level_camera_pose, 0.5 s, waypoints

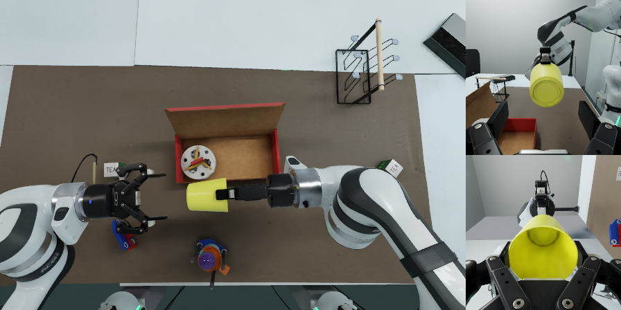R -20 532 -11, -100 0 -7, 0 100 -1, 77. L -133 528 -14, 100 -1 7, 7 0 -100, 88. Camera 882, 2 99 15, 100 -2 0
R495633247400500493500600499077 L467632246600499507507500400088

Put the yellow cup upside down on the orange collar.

R495633249400500493500600499036 L477633247600499507507500400088
